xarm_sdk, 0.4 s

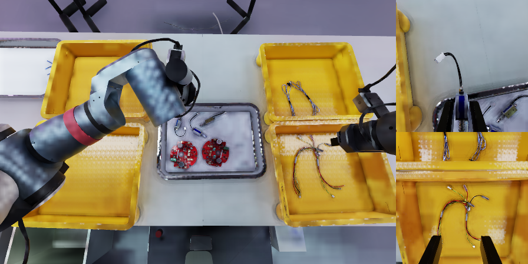R 244 -375 150, 10 1 -99, 3 -100 -1, 45. L 407 76 113, 46 -7 -88, -16 -99 -1, 15. Camera 130 17 611, 29 -1 -96, 1 -100 1
right.set_servo_cartesian([244.1, -375.4, 149.8, -179.6, -6.0, 1.6])
right.set_gripper_position(850)
left.set_servo_cartesian([406.6, 76.5, 113.2, -179.4, -27.9, -9.2])
left.set_gripper_position(281)

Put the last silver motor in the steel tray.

left.set_servo_cartesian([349.7, -32.9, 107.4, -179.8, -28.1, -9.5])
left.set_gripper_position(0)
